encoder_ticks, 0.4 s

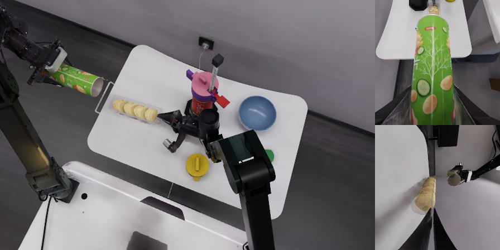R joints 40 139 62 61 -48 -105, 321 116 78, 3 98 -18, 1 18 98, 5. L joints 39 131 110 -93 29 137, 328 455 135, -3 -61 -80, -100 3 1, 68. Camera 75 -68 912, 28 10 -95, 34 -94 0
2503,3628,2757,2738,1503,858,5,2489,3536,3295,995,2376,3608,68

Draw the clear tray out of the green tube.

2507,3629,2761,2731,1507,857,49,2506,3514,3264,992,2379,3627,27
